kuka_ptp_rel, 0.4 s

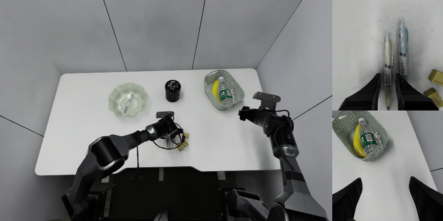R joints -12 74 -51 -2 37 3, 319 -382 221, 55 -13 -82, -24 -97 -1, 73. L joints -50 128 -90 13 51 -62, 300 -31 29, 16 1 -99, 5 -100 0, 21. Camera 17 -36 899, 43 1 -90, -2 -100 -2

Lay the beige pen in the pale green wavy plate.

R: GRIP(73.2)
L: PTP_REL {A1 -0.02, A2 1.31, A3 0.27, A4 0.30, A5 -1.59, A6 -0.44}
L: GRIP(20.2)
